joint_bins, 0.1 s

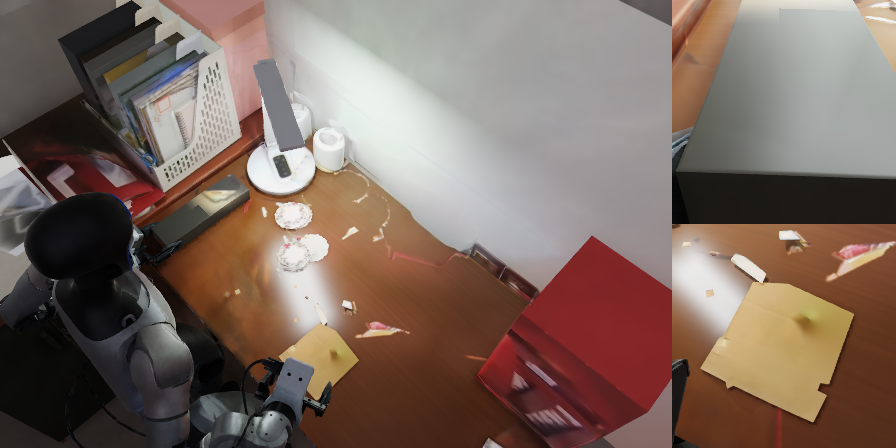R joints 28 -38 -70 -47 34 69 69, 160 -277 185, 74 34 -58, 38 -92 -6, 82. L joints 37 22 0 -3 -22 -35 -9, 189 233 38, 99 -1 -11, -1 -100 0, 69. Camera -19 -541 1154, 38 39 -84, 71 -70 0

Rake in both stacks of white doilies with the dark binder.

128 128 128 128 128 128 128 255 129 129 128 127 128 128 128 190
